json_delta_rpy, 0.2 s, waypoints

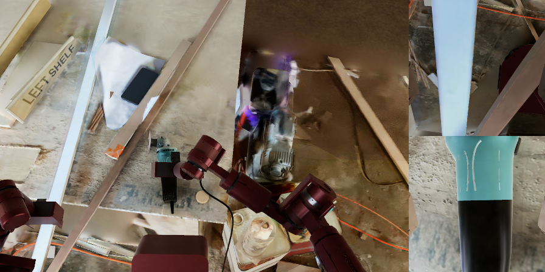R 506 58 93, 39 28 -88, 9 -96 -26, 74. L 330 420 81, -2 1 -100, 2 -100 -1, 74. Camera 48 -46 1180, 47 0 -88, 1 -100 1

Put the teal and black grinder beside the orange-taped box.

{"right": {"position": {"x": -14.4, "y": -11.4, "z": 36.3}, "rotation": {"roll": -0.4, "pitch": 0.3, "yaw": -0.5}}}
